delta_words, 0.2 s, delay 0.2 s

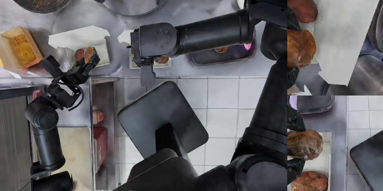R 36 768 89, 29 96 2, -96 29 -4, 51. L -275 781 86, 19 73 65, 89 -42 20, 65. Camera 875, -5 99 -12, 100 5 0

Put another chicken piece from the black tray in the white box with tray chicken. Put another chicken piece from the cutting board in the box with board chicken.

R left 10 up 1 away 2 cw 1 close 7 L left 1 away 20 cw 1 tipright 1 close 6
